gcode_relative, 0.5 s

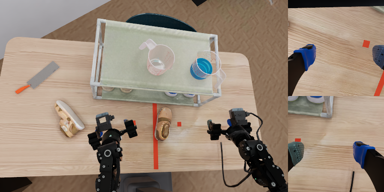R 256 -220 150, 55 3 -84, 4 -100 0, 77. L 246 186 106, 49 -2 -87, 29 -94 18, 89. Camera 155 199 864, 27 -17 -95, -2 -99 17

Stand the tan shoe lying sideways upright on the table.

T1 G91 G1 X-2.4 Y2.6 Z1.0 A0.2 B0.0 C0.5 S76.9
T2 G91 G1 X1.4 Y73.2 Z-11.4 A-0.2 B1.3 C9.3 S93.7
